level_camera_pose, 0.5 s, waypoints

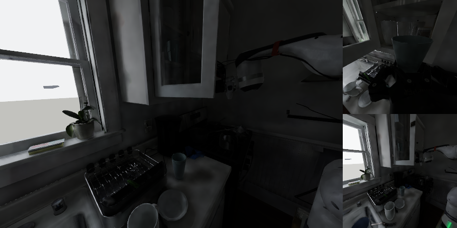R 154 18 699, -94 17 28, 28 0 96, 70. Camera 551, -1 23 97, 100 3 0
R538504425406517528528500596070

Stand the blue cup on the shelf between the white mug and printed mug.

R523489430405517528528500596031
